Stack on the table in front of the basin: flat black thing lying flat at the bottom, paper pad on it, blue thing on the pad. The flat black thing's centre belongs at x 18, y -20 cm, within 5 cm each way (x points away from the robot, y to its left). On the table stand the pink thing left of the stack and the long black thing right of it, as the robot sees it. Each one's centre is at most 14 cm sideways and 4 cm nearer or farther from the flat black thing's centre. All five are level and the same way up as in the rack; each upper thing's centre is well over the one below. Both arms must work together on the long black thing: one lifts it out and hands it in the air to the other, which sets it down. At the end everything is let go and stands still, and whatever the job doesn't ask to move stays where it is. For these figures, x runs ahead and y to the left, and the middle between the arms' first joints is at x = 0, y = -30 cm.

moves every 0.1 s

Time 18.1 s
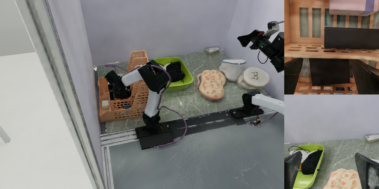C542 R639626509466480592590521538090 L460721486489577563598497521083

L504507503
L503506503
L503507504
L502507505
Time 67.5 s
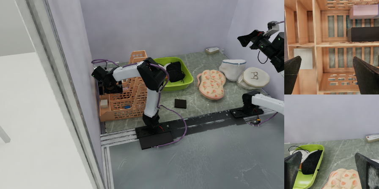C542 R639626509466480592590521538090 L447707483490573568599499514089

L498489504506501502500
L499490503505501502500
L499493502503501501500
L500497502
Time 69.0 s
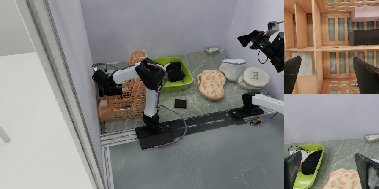C542 R639626509466480592590521538090 L446712484491569571599499514089

L496523505
L497520506
L498516505
L500514504
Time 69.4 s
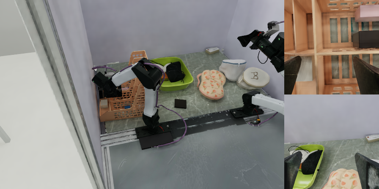C542 R639626509466480592590521538090 L445716485490569572599500513089

L500514503
L501515502
L502516502
L503516501
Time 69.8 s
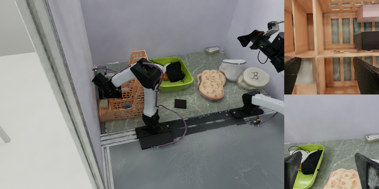C542 R639626509466480592590521538090 L445718485489568572599501513089

L503515501
L503515501
L503514501
L503512501
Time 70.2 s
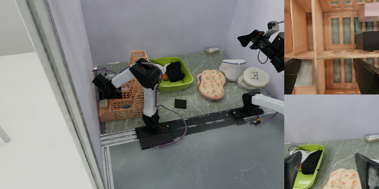C542 R639626509466480592590521538090 L444719485489568572599501513089

L504511501
L504511500497500499500
L505510500497500499500
L505510500497500499500
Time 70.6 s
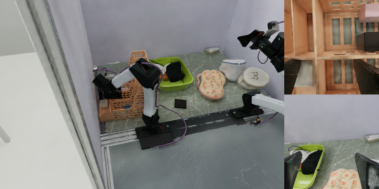C542 R639626509466480592590521538090 L444719486488568573599502514089

L505510499497500499500
L505509498497500498500
L505509497497500498500
L505509497497500497500
L505509497497500497500
L505509497497500497500
L505509497497500497500
L505509497497500497500
L505509497497500497500
L505509497497500497500
L506509497497500497500
L506509497497500497500
L506509496496500497500
L506509496496500497500
L506509495496500497500
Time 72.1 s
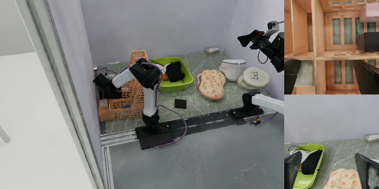C542 R639626509466480592590521538090 L444719486488568572599504513089

L506509495495500496500
L506509495494499496500
L506509494494499496500
L506509493493499496500
L507509492493499495500
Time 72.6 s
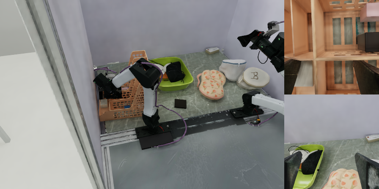C542 R639626509466480592590521538090 L444720486487569571599505513089

L507509491492498494500
L507509489491498494500
L506508489491498494500
L507508488491498494500
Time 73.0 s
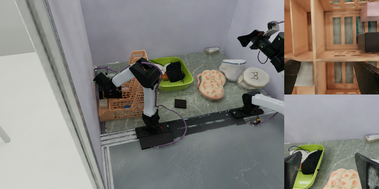C542 R639626509466480592590521538090 L444720486487571569599505514089

L507508488492498494500
L507508488493498494500
L507508488493498494500
L507508488494498494500
L507508488494498494500
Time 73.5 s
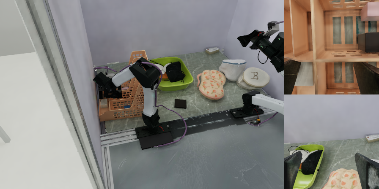C542 R639626509466480592590521538090 L444720486487571569599505514089

L507508488494498494500
L507508488494498495500
L507508489494498495500
L508508490495499495500
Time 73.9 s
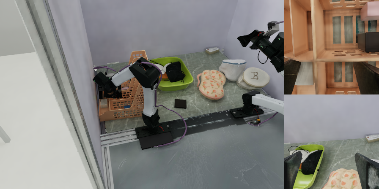C542 R639626509466480592590521538090 L444720486488572568599504514089

L508508491495499495500
L508508492496499496500
L508507493497499496500
L507507494497499496500
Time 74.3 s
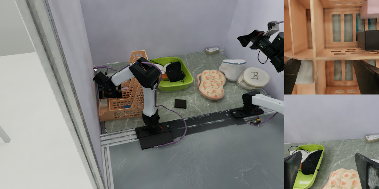C542 R639626509466480592590521538090 L444720486488573567599504513089

L507507494497499496500
L507507494497499496500
L507507494498499496500
L507507494498499496500
L507507495498499496500
L507507495498499496500
L507507495498499496500
L507507495498499496500
L507507495498499496500
L507507493496498496500
L507507492495498496500
L507508491494498496500
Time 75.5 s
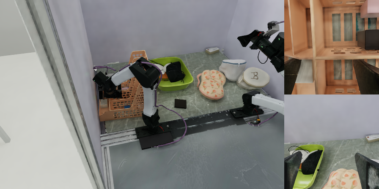C542 R639626509466480592590521538090 L444720485488574566599504513089

L508508490492498496500
L507508489492497495500
L507508488491497495500
L507508488491497495500
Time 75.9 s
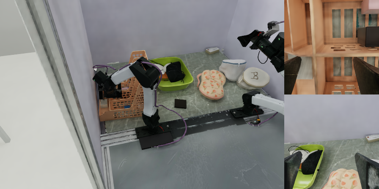C542 R639626509466480592590521538090 L444720484489577562599503514089

L507508489491497496500
L507508489492497496500
L506508488492497496500
L506508488492497496500
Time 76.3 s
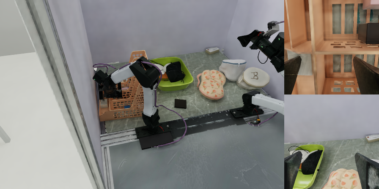C542 R639626509466480592590521538090 L445720482488581558599503515089

L507507489492497495500
L506507491494497496500
L506507492495498496500
L506507494497498496500
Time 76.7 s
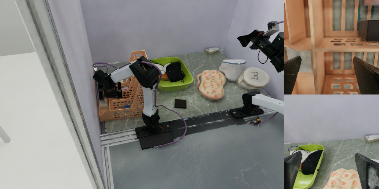C542 R639626509466480592590521538090 L445720481489583555599503516089

L506507494497498497500
L506507495497498497500
L506507495497498497500
L506507495498498497500
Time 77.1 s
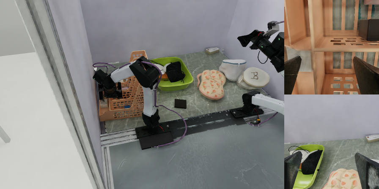C542 R639626509466480592590521538090 L445720481488583554599503516089

L506507495498498496500
L506507495498498496500
L506507495498498496500
L506507495498498496500
L506507495498498496500
L505507495498498496500
L506507495498498496500
L506507495498498496500
L507508495497498495500
L508508494496498494500
L509509493495497493500
L510510492495497493500
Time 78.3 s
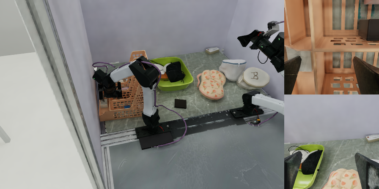C542 R639626509466480592590521538090 L445720481490584553599502516089

L510511490494497494500
L511511489493497494500
L511511488491497494500
L511511487490496494500
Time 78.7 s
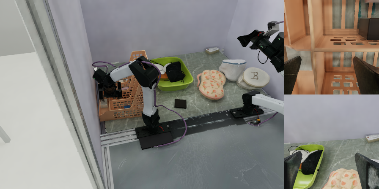C542 R639626509466480592590521538090 L445720481490586551599503516089

L511511486490496494500
L511511486490496494500
L511511486490496494500
L511511486490496494500
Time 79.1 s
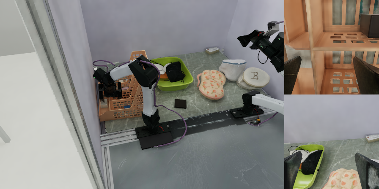C542 R639626509466480592590521538090 L445721480489589545599504516089

L511511487492496494500
L510510488494496494500
L510510490495496494500
L510510491496496494500
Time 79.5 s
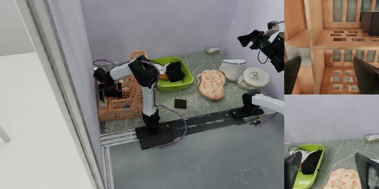C542 R639626509466480592590521538090 L446721479489590542599504516089

L510510491496496494500
L510510492497496494500
L510510492497497494500
L510510492497497494500
L510510493497497494500
L510510493497497494500
L510510493497497494500
L510509493497497494500
L510510492497497494500
L510510492497497494500
L510510493497497494500
L507505496497497496500
L503501499498498498500
L503499499500497498500
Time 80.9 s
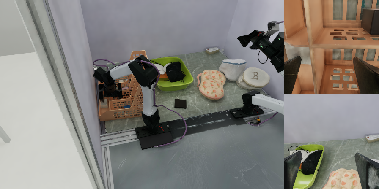C542 R639626509466480592590521538090 L446721478489591540599504517089

L502497501503497498500
L502496506509499498500
L501495510514501499500
L501495515520503500500
